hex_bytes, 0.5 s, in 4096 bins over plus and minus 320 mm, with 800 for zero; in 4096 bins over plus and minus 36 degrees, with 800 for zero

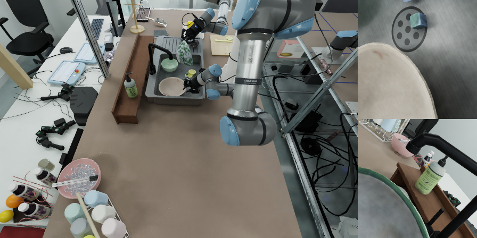R 24 740 1188, -67 37 -64, -71 -56 43, 7. L 56 929 921, -52 80 29, 70 60 -39, 28. Camera 1003, 0 81 58, 100 -1 0

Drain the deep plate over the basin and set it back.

800800800800800800FFE803813841800800800AE8
